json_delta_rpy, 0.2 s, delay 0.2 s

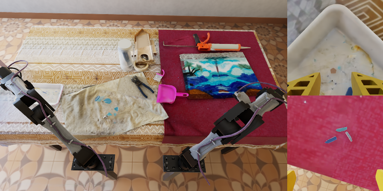R 238 -514 118, 23 9 -97, 35 -94 0, 93. L 389 680 53, 32 31 -89, 69 -73 -1, 33. Camera -148 -16 955, 50 0 -87, 1 -100 1

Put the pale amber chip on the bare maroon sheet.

{"left": {"position": {"x": -0.2, "y": -0.4, "z": -0.1}, "grip": 0.34}}
